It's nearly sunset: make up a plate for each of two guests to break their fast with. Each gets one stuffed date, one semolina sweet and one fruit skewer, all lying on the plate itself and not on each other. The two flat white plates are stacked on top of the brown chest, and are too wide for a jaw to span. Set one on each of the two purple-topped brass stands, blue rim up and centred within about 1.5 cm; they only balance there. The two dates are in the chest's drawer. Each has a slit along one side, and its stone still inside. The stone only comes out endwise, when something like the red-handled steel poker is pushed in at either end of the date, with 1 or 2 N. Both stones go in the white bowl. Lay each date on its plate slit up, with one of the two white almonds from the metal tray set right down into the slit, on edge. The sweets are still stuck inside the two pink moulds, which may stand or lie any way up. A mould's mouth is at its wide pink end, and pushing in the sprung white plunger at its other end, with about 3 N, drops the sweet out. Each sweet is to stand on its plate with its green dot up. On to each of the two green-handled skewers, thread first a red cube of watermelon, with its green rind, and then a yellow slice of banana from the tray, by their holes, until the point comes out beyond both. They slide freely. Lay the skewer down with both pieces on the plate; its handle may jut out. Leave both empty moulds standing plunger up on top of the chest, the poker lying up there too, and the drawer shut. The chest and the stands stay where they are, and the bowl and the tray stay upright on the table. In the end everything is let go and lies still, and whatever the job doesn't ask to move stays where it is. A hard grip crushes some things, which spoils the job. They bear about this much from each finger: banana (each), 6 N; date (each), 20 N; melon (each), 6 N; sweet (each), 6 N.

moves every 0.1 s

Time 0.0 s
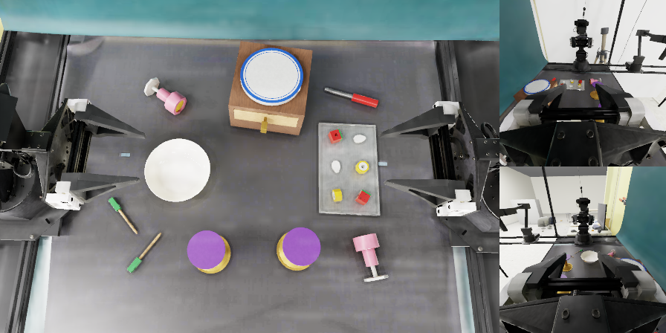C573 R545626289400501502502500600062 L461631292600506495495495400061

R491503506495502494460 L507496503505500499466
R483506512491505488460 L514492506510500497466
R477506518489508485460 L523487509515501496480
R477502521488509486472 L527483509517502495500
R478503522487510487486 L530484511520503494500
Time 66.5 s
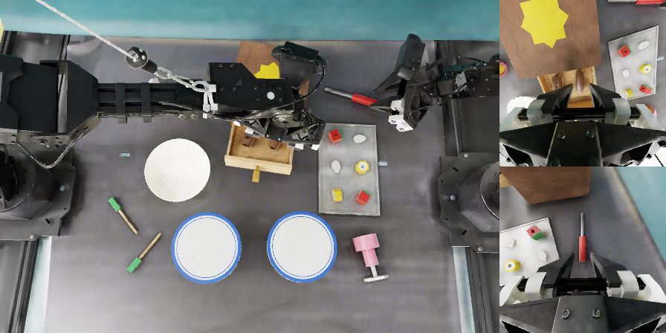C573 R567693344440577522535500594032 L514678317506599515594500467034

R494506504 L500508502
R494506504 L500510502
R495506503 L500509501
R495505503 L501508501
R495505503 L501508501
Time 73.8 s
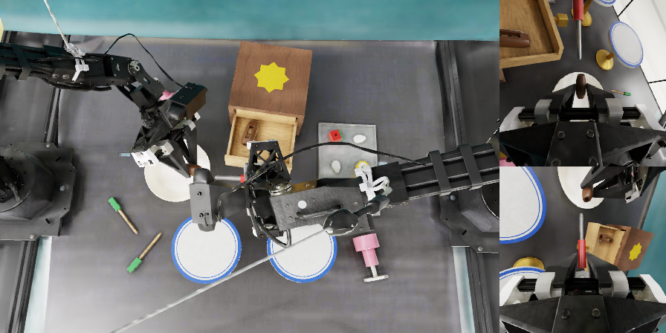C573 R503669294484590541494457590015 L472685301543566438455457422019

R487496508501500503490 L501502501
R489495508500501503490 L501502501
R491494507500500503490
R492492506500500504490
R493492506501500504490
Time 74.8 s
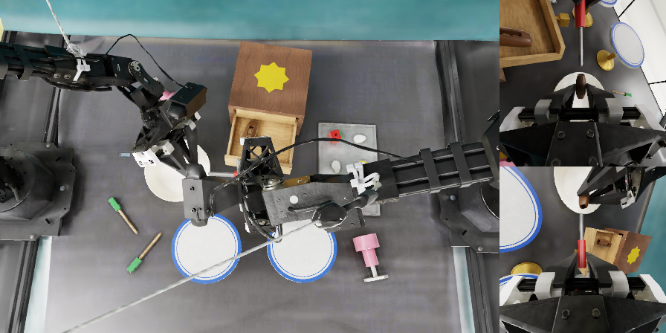C573 R500669296483589542496457590015 L472686301544565438455456422019

R499496502
R499497500
R499497500
R499497500
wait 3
R499501499502502502490
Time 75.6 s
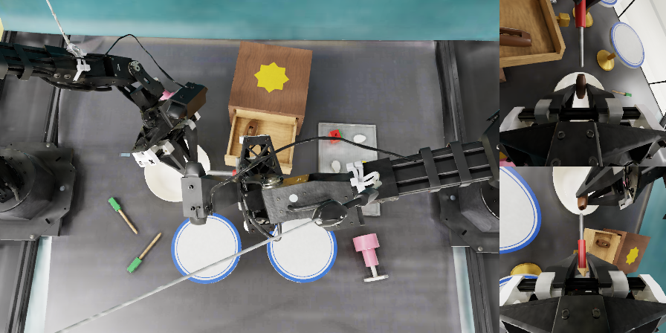C573 R499669296482589542497457590015 L472686301544565438455456422019

R497501498504504503490
R495504498503502502490
R494507497
R494509496
R496508495
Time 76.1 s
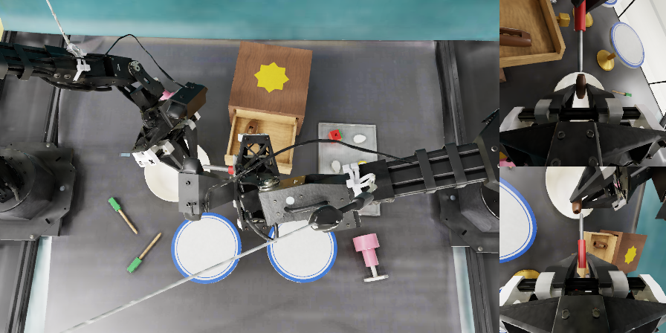C573 R497668297481587545502455589015 L472686301544565438455456422019

R498507497
R499507496
R499505496
R500506496
R500506496
R500505496
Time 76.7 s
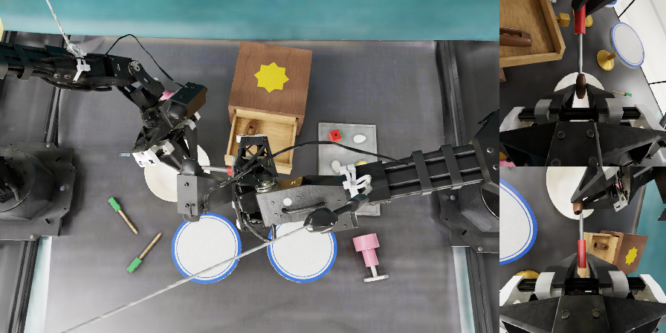C573 R497670297481587545501454589015 L472686301544565438455456422019

R500503497
R500501498
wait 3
L500498501
L501496501
L501496501
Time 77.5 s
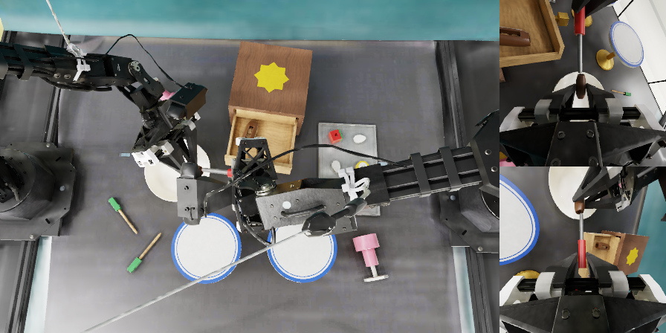C573 R497670296481587545501454589015 L472686301543565438455456422019

L502497501
L502497502
L502496502
L502496502
L502497501
L502497502
L502498502
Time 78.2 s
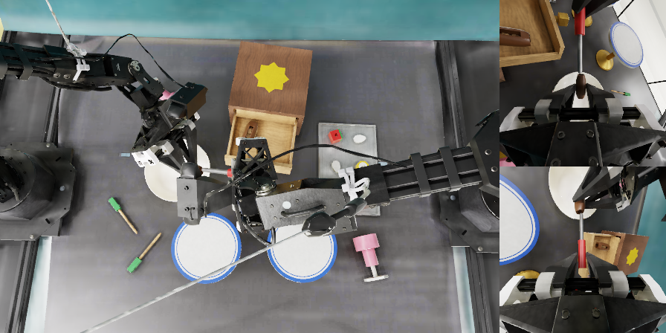C573 R497670296481587545501454589015 L472685301543565438455456422019

L501498501
L501498501
hold
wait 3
L500501501
L501501502
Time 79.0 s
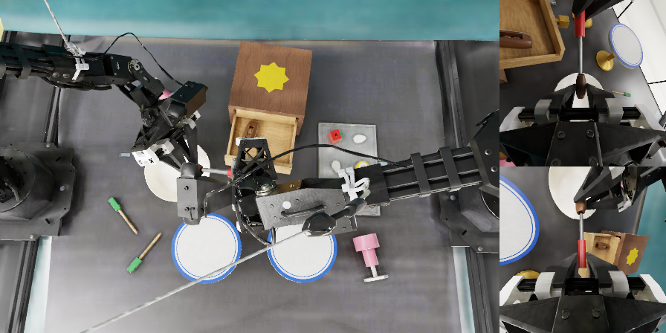C573 R497670296481587545501454589015 L472685301544565438455457422019

L501501502
hold
L500502500
L499503499
L500503499
L499503499
L500502500
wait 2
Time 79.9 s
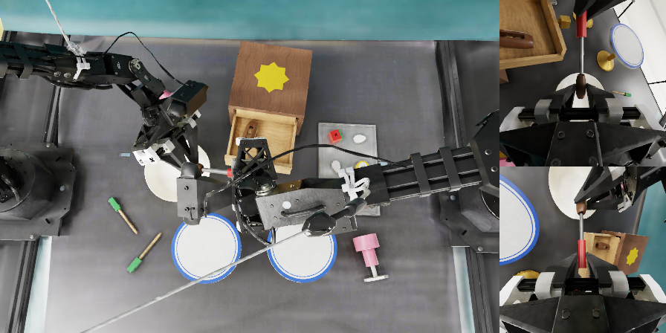C573 R497670296481587545501454589015 L472685301544565438455456422019

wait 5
R499501500
R499501501
R498501501
R497502501
R497502502500500501490
R496501502
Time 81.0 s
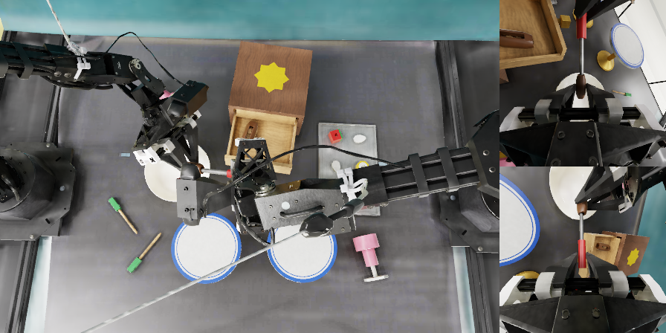C573 R496671296481587545500454589015 L472685301544565438455456422019

R497501502
R498501502
hold
hold
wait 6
R498501501
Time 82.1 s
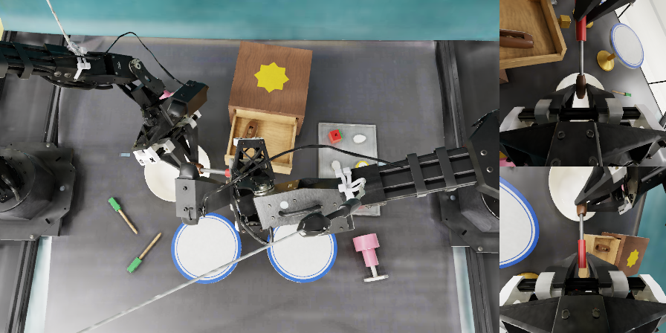C573 R496671297481587545500454589015 L472685301544565438455456422019

R495502502
R494504503
R496502502
R496502502
R494503503
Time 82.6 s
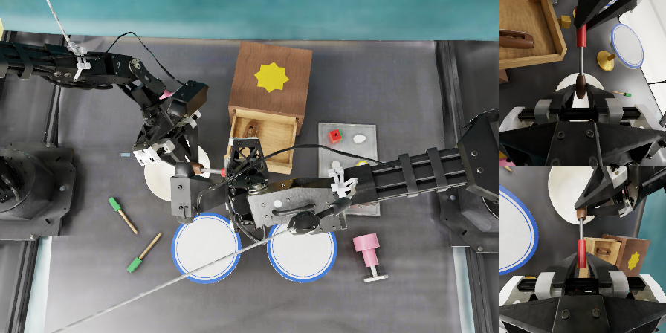C573 R494672297481587545501454589015 L472685301544565438455456422019

R494504504
R496502503
R496503503
R495503504
R494504505
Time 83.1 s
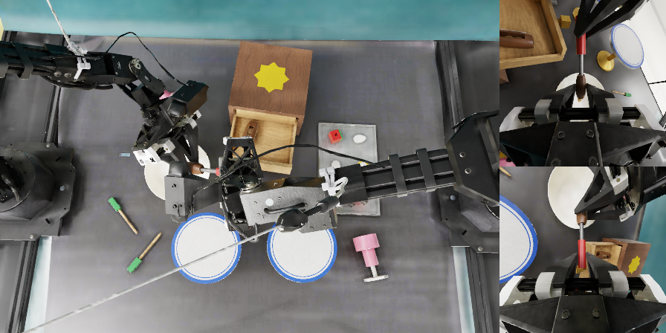C573 R491674298480587545501454589015 L472685301544565438455456422019

R496502504
R496503504
R494503504
R494503504
R496503504
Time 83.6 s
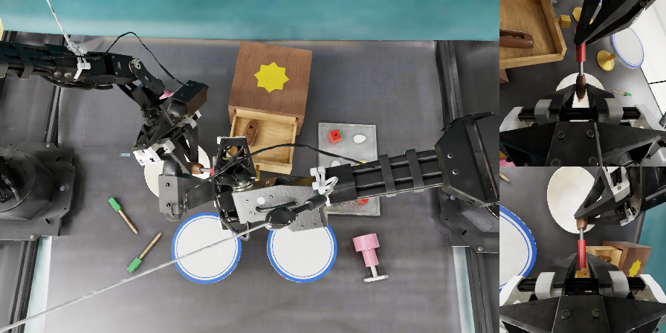C573 R489675299480587545501454589015 L472685302544565438455456422019

R496502504
R495503504
R494503504
R496503503
R499501502
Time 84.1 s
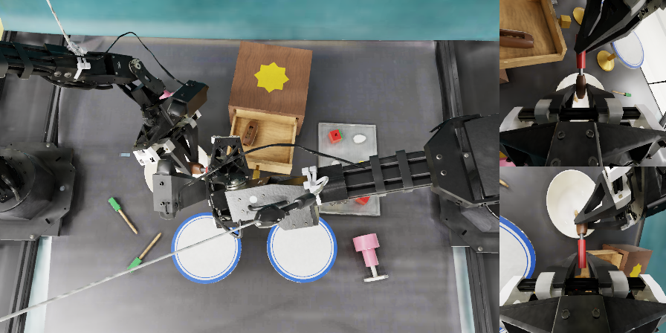C573 R486677300480587545501454589015 L472685302544565438455456422019

R501500502
R501499502
hold
R501500502
R501500502
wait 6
R502486500501500506490 L500485500502500506500
R503474500503500511490 L500471500503500511500
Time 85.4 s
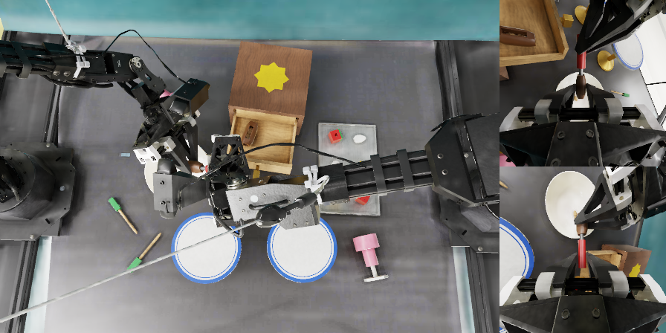C573 R486675301478586546502453588015 L472683302541568439460454421019

R504464498504500515490 L501459499505502512500
R504463495504499515490 L501457497506503512500
R504466495504498515490 L499460496506504513500
R504468496505498516490 L499462497506503513500
R503472496505499516490 L500465497506503513500
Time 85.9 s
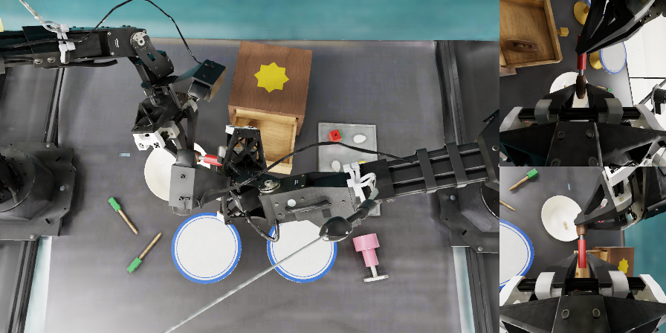C573 R487662300460576551514450586015 L472667303525579443470451418019

R502474496505499516490 L500467498506503513500
R502482497503498510490 L501478498504503508517
R502489498502498505490 L502489498502502503517
R501495497 L502496499502501500510
R501495496 L502499500
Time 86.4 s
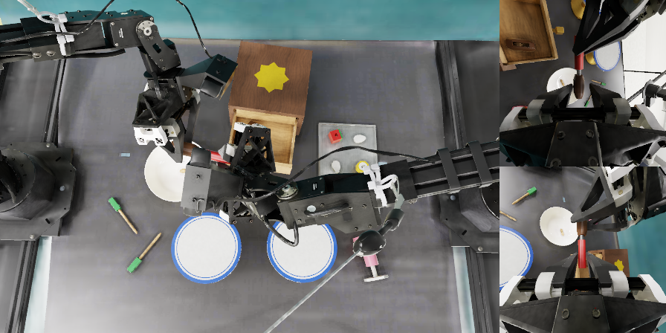C573 R488658301452570553518449584015 L472660302515582446474450417035

R501495496 L502499500
R501495496 L502498499
R501496496 L502498499
R500498497 L502498500
R500500497
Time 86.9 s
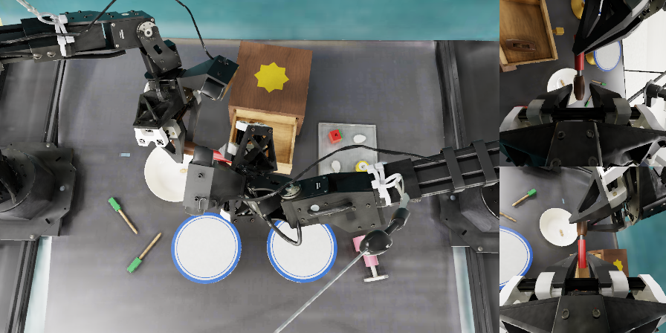C573 R488657301451569553519449584015 L472660302515583446473451417035

R500501497
R499500498
hold
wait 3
R507495498 L494493506
R513490496 L488487512
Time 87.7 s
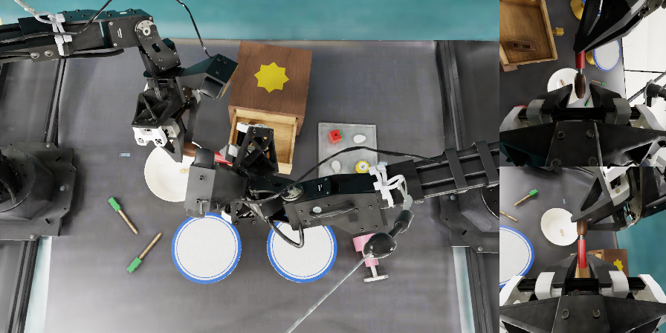C573 R489656300451569553519449584015 L471659302516583447473452417035

R517487492501501502490 L485481512494498502500
R518487491501501503490 L485478510489495505500
R515488489502501505490 L492483500485494508505
R514489490503502506490 L500487492483493509505
R513490490503502506490 L505492487481493510500
